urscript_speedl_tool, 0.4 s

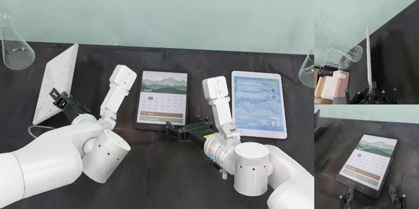R 66 797 481, -42 55 72, 91 20 37, 70. L -211 747 521, -45 40 80, 65 76 -2, 7. Camera 840, 0 83 56, 100 0 0

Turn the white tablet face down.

speedl(in_tool([-0.001, 0.001, 0.000, 0.00, 0.00, 0.00]), a=5) # right
rq_move(0) # right
speedl(in_tool([-0.020, 0.080, 0.016, 0.34, 0.00, 0.46]), a=5) # left
rq_move(255) # left
